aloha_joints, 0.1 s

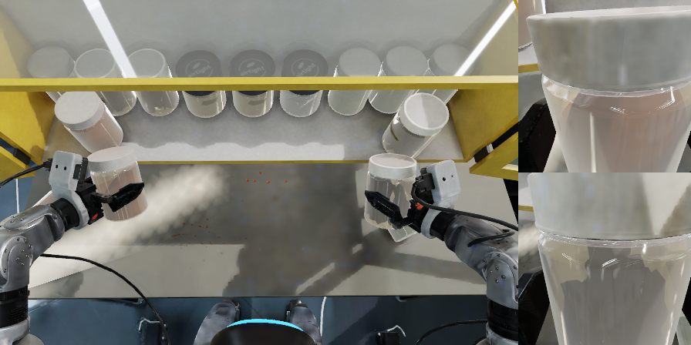R joints -40 -90 1 3 104 66 13, 329 -207 232, 67 52 -53, 42 -85 -31, 79. L joints -34 105 -7 11 -104 61 -25, 314 272 232, 71 -41 -57, -26 -91 32, 80. Camera 90 7 805, 41 3 -91, 6 -100 0
[-0.598, 1.838, -0.115, 0.194, -1.821, 1.063, -0.439, 0.97, -0.705, -1.574, 0.017, 0.058, 1.815, 1.154, 0.224, 0.96]

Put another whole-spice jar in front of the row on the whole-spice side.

[-0.620, 1.705, 0.074, 0.123, -1.715, 1.025, -0.327, 0.61, -0.767, -1.459, -0.019, -0.059, 1.769, 1.025, 0.089, 0.61]
